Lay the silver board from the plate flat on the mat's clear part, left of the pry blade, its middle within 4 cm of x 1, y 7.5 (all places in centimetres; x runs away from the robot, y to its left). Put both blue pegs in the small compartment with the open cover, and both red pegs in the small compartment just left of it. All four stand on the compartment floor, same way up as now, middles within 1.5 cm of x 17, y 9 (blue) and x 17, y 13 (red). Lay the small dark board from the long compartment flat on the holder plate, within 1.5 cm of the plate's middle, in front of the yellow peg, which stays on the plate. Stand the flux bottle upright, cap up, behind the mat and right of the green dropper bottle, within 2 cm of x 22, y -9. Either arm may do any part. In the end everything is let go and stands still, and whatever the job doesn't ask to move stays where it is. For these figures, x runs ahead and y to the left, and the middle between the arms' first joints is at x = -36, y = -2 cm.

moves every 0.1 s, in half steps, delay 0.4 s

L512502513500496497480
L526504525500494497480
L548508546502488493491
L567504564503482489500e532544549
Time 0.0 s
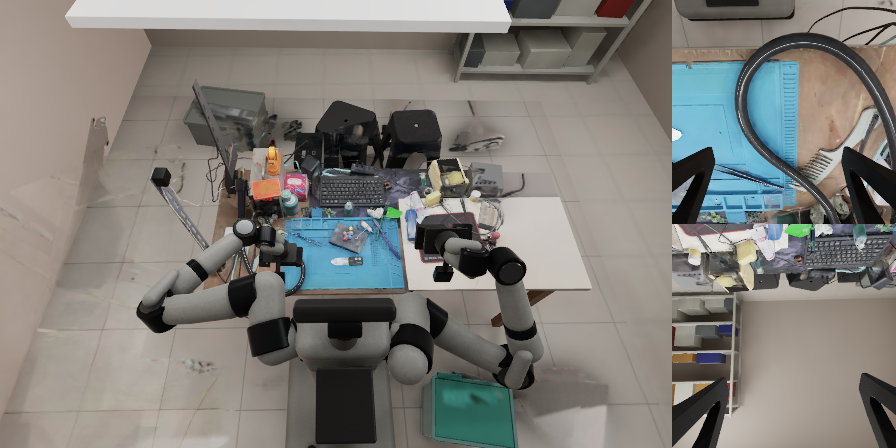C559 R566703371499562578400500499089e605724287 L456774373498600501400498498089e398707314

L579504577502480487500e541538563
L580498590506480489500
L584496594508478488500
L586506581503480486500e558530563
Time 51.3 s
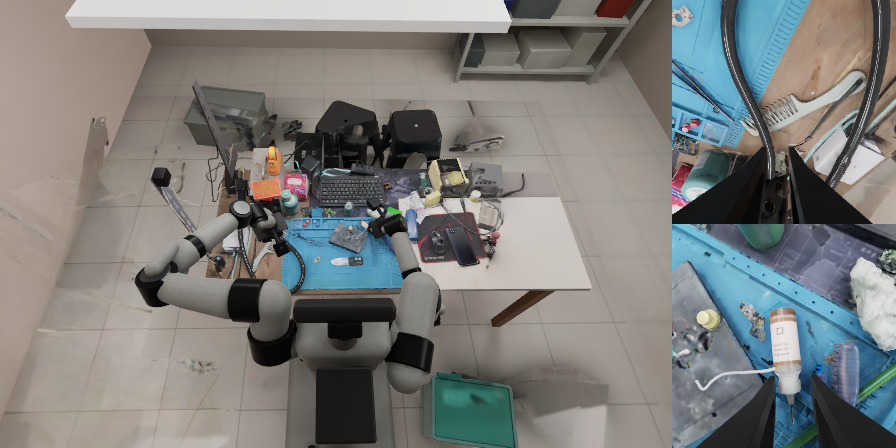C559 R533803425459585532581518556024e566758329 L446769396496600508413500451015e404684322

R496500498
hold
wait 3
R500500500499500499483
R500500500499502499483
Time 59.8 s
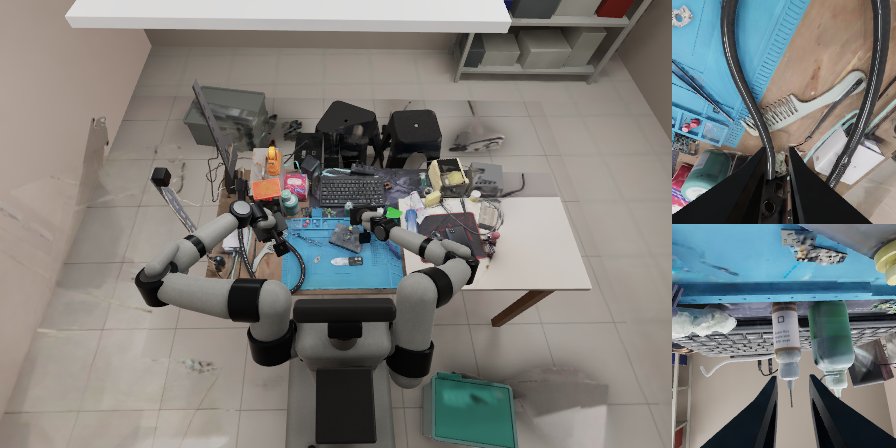C559 R521792442484563576401495484021e582718348 L446769396496600508413500451015e404684322

R488504490456522502500
R494514484455524501500e465514524
R491516481455524501500e459518524
R488518481453524502500
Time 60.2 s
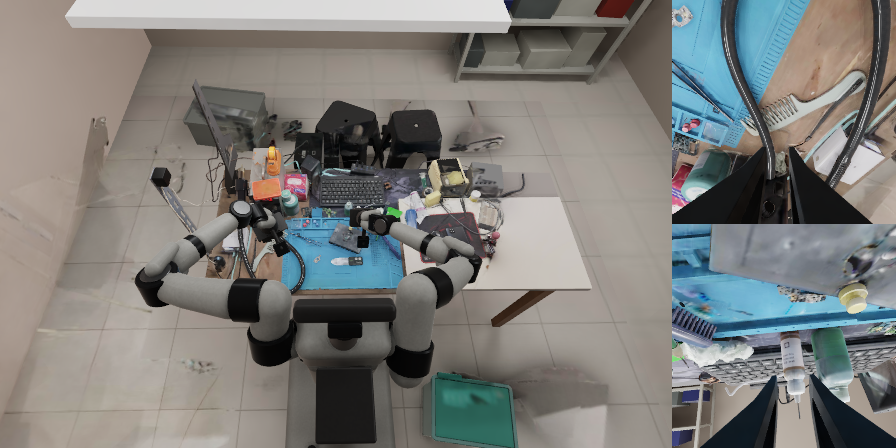C559 R522794435492579560400491498021e582715348 L446769396496600508413500451015e404684322

R487522477452522504500
R485514484455522504500
R485510487457520504500
R485514489477510502500
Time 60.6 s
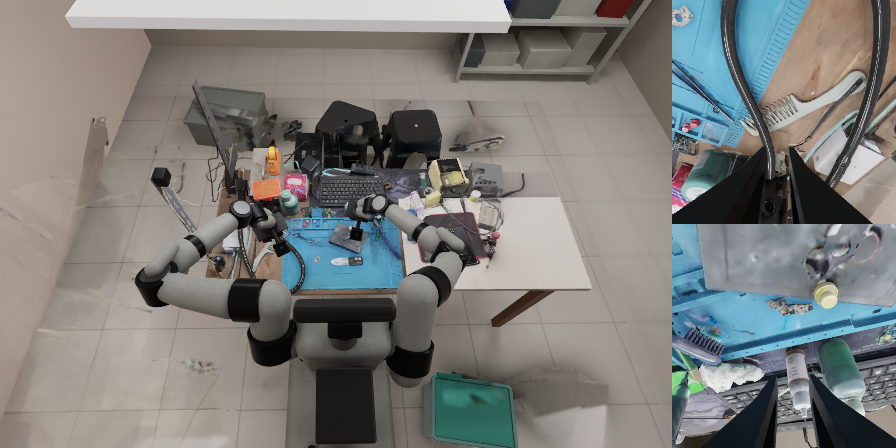C559 R522797433500596528403494523021e573716355 L446769396496600508413500451015e404684322

R482518489494500500500
R492518491
R495518491
R497512494e497514497
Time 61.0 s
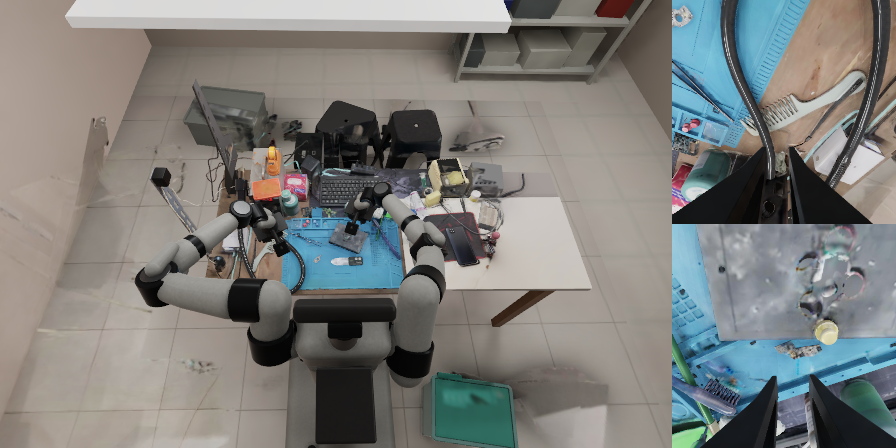C559 R521800430500600501408499539021e563718359 L446769396496600508413500451015e404684322

R499506496e500512497
R499504496
R496498498
R496496498
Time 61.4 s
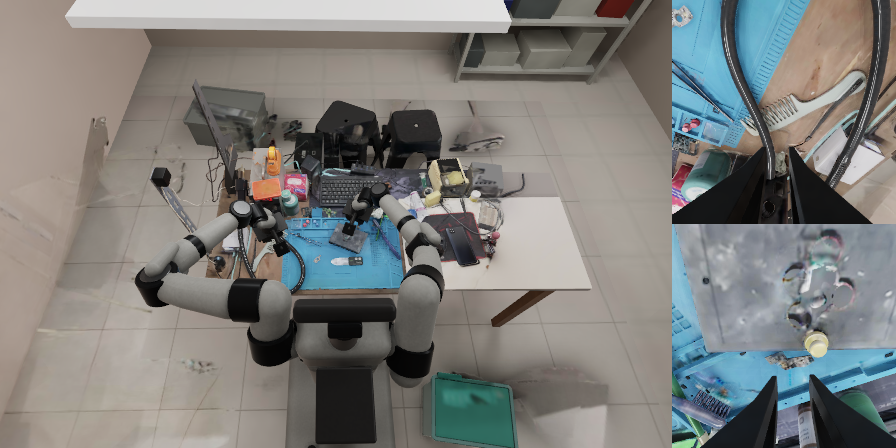C559 R520803430500600501407500538021e561719360 L446769396496600508413500451015e404684322

R499498499
hold
hold
hold
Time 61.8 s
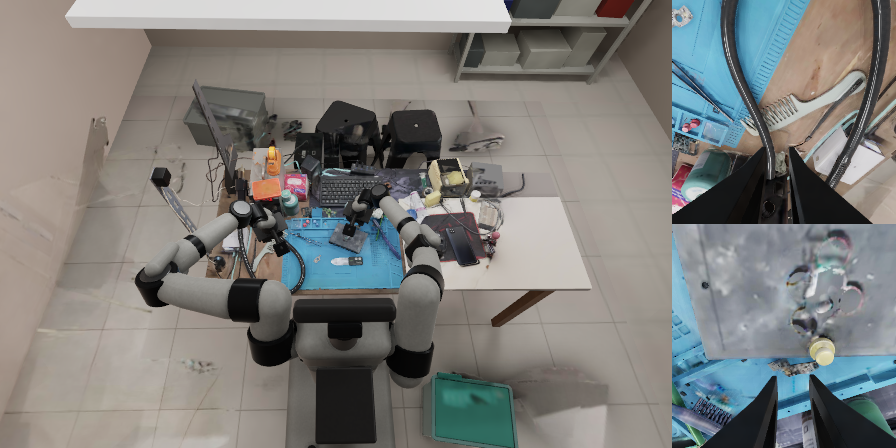C559 R520803430500600501407500538021e561720359 L446769396496600508413500451015e404684322

R501500499500500500524
R500500500500500500524
R499500499500500500514
hold
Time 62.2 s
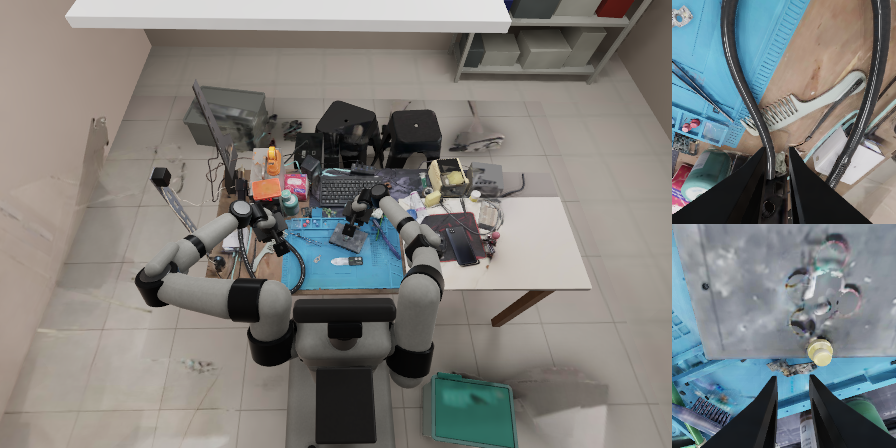C559 R520803429500600501407500537021e561720359 L446769396496600508413500451015e404684322

hold
hold
hold
R500506500
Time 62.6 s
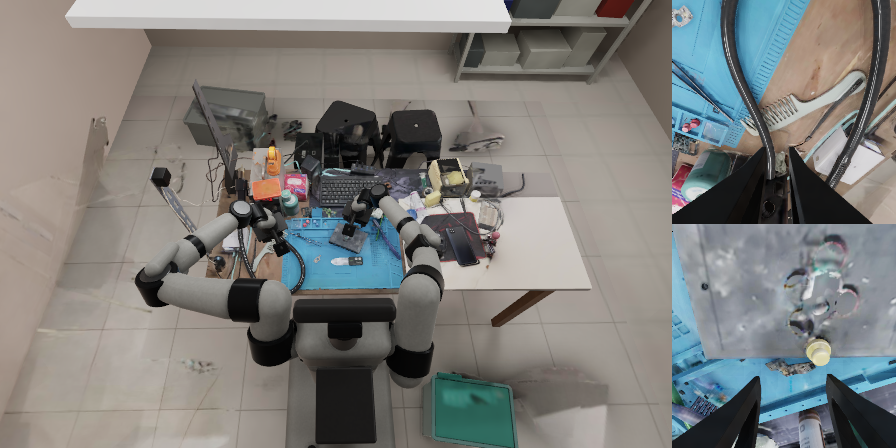C559 R519803429500600501407500537044e560720359 L446769396496600508413500451015e404684322

R500512500
R500518500500502500500
R499518499
R497516500
R499514501500504503500
R497508500
R497504500
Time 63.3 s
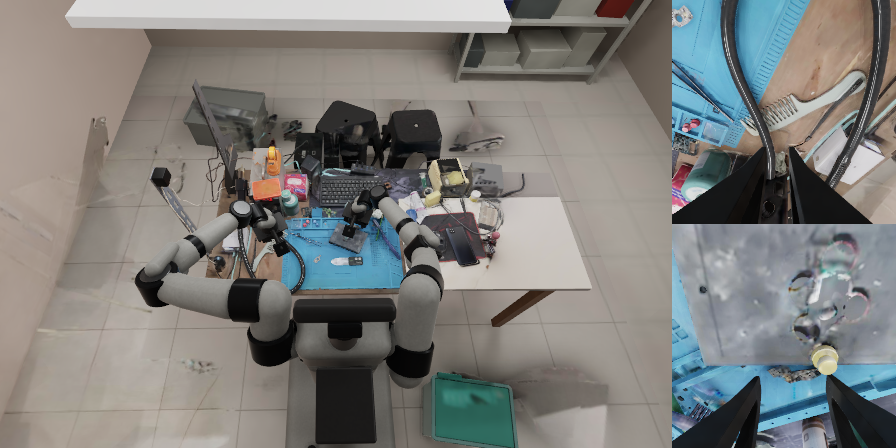C559 R520805429501600501407501537044e560721359 L446769396496600508413500451015e404684322

R497504500
R497504500
R497504500
R497502500
